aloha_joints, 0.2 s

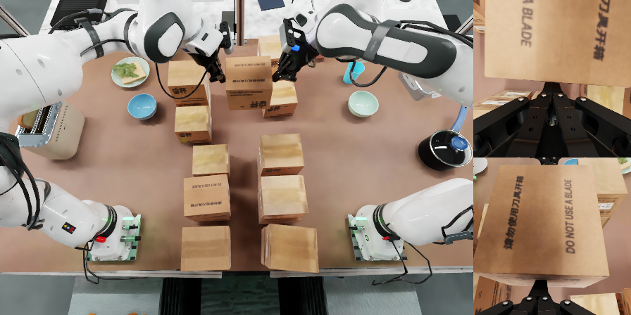R joints 27 -5 8 -118 33 126 -74, 435 -104 378, -2 51 -86, 100 5 1, 0. L joints -31 1 -12 -111 -16 125 49, 436 72 375, 3 -34 -94, -100 -10 0, 1. Camera -96 15 1025, 36 1 -93, 0 -100 -1
[-0.544, 0.010, -0.209, -1.934, -0.285, 2.188, 0.849, 0.01, 0.472, -0.084, 0.137, -2.058, 0.577, 2.202, -1.297, 0.00]

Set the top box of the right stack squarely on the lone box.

[-0.548, -0.020, -0.214, -1.949, -0.352, 2.191, 0.894, 0.00, 0.489, -0.075, 0.164, -2.033, 0.549, 2.225, -1.226, 0.00]
